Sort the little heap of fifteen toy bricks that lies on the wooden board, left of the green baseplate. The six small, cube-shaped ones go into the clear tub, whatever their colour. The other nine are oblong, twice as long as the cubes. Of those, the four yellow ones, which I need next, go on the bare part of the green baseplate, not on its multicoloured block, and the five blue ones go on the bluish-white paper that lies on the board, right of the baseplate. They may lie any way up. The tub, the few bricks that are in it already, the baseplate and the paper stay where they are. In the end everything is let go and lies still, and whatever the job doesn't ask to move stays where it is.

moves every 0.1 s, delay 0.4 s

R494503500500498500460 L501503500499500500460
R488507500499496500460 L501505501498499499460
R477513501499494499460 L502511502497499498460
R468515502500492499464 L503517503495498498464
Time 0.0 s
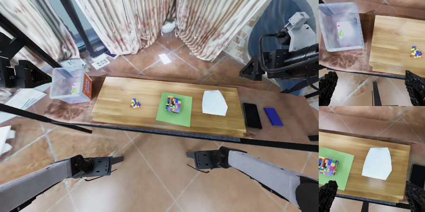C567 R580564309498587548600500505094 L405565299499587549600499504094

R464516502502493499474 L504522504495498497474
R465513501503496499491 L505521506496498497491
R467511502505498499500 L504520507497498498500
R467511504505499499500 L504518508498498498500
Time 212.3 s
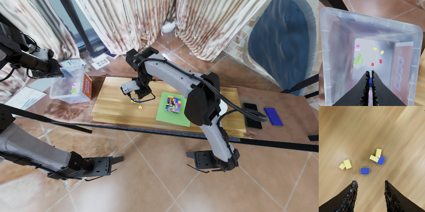C567 R472627320468594487449495586040 L371609341488592537596501530006

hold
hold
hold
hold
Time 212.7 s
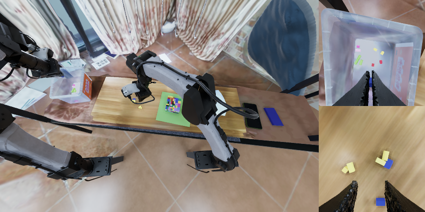C567 R472630318471594483448499586040 L371609342488592537595501530006

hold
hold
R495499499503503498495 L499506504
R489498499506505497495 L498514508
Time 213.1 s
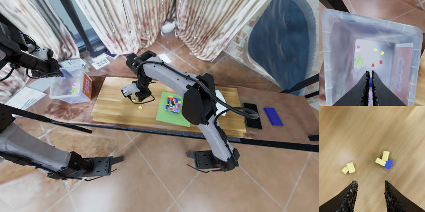C567 R472630318471594483448500586040 L370609342488592537595501530006

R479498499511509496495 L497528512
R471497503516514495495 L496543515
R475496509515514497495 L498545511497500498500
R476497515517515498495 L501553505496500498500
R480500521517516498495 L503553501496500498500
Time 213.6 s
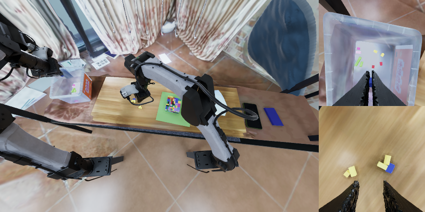C567 R470630315472595483448500585035 L370608343487591539595501530006

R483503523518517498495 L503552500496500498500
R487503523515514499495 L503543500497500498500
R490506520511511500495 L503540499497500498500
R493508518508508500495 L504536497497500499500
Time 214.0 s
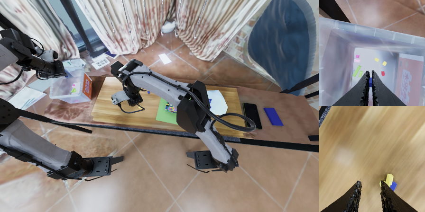C567 R463630310477597492451496587029 L368615347486590541595501530006

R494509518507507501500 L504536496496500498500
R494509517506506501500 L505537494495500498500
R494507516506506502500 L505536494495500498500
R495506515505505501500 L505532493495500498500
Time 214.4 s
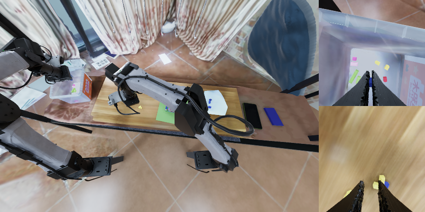C567 R460631312479598504459488591021 L368624348487590541596501530006

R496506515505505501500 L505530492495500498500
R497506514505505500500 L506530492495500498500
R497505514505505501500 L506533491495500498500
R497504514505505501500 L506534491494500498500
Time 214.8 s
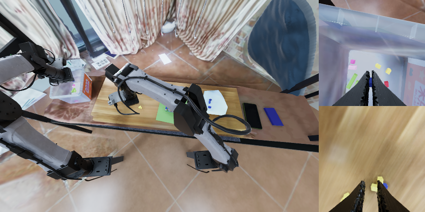C567 R460632312479598505461487591019 L368628349486590542596501530006

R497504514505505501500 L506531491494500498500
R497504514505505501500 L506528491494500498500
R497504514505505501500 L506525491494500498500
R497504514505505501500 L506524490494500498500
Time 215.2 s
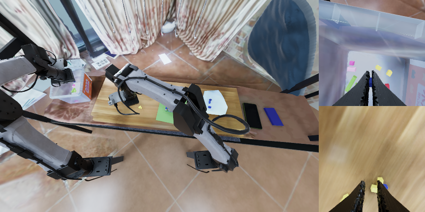C567 R460632313479598505461487591019 L368630350486589542596501530006

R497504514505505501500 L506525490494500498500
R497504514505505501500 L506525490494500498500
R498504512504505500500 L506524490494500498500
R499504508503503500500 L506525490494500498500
